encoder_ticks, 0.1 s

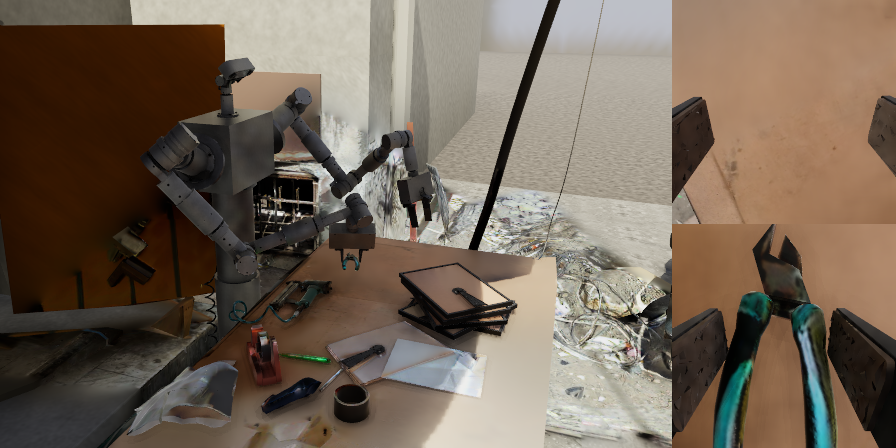R joints 138 -118 -92 -68 34 97 -69, 345 92 75, -19 49 -85, 94 34 -1, 52. L joints 45 97 -82 -93 -22 111 -20, 541 284 166, 24 -9 -97, -34 -94 0, 78. Camera 939 -1676 875, -32 88 -34, 94 34 0
3621,703,1001,1271,2437,3151,1267,52,2561,3157,1113,991,1800,3308,1825,78

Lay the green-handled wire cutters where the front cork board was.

3713,668,984,1394,2440,3078,1288,45,2561,3157,1113,991,1800,3308,1825,77
